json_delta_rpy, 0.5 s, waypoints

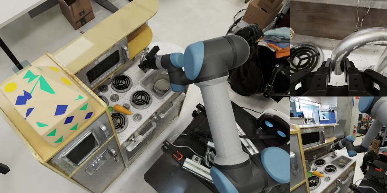R 777 -127 197, 75 15 -65, 20 -98 0, 19. Camera 181 439 1226, 36 -36 -86, -71 -71 0

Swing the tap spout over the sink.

{"arm": {"position": {"x": -32.1, "y": -28.0, "z": 1.7}, "rotation": {"roll": 1.4, "pitch": 0.4, "yaw": 27.9}, "grip": 0.10}}
